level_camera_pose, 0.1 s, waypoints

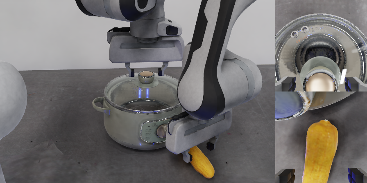R 160 468 540, 6 99 -15, 82 4 57, 71. L 24 313 690, 0 100 -1, 100 0 8, 68. Camera 506, 0 48 88, 100 0 0
R540617385506599485582504557071 L506578422500600499600500508068

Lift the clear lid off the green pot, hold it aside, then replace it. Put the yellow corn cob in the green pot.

R540619385506599485582503557072 L506579422500600499600500508068
